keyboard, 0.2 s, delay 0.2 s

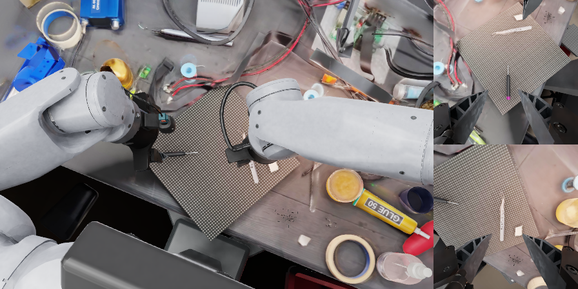R 86 793 155, 0 100 -1, 96 0 28, 56. L -110 787 181, 32 95 1, 7 -1 -100, 55. Camera 874, 0 98 22, 100 0 0

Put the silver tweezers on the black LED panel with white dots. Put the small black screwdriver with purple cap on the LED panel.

R> a1 f2 s1 z9 L> d1 f2 s2 z11
